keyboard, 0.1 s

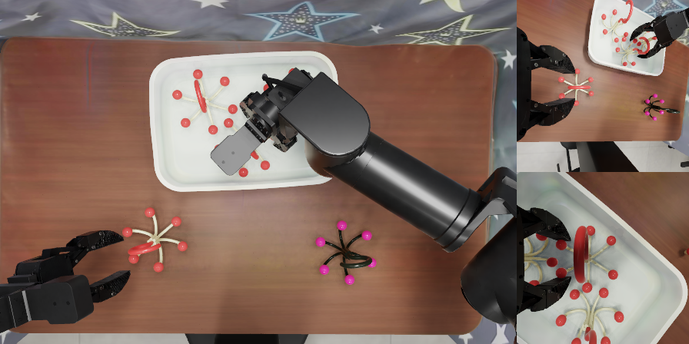R 31 833 59, -8 99 -7, -69 0 72, 70. L -219 697 -167, 46 88 9, 19 0 -98, 50. Camera 867, 2 100 -4, 100 -2 0

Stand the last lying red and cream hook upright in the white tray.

R> z15 L> x1
